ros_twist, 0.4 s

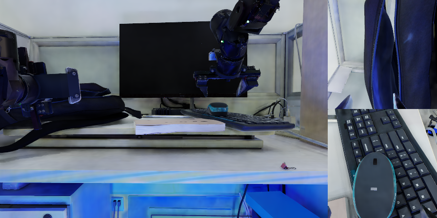R 569 -184 152, 78 -6 -63, -7 -100 1, 88. L 469 271 159, 99 12 4, 6 -14 -99, 44. Camera -35 -19 131, 100 1 -4, 0 -100 0

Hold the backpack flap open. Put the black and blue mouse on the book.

right_twist: {linear: {x: 0.000, y: 0.000, z: 0.000}, angular: {x: 0.00, y: 0.00, z: 0.00}}
right_gripper: {position: 0.088}
left_twist: {linear: {x: 0.002, y: 0.000, z: 0.000}, angular: {x: 0.00, y: 0.00, z: 0.01}}
left_gripper: {position: 0.043}
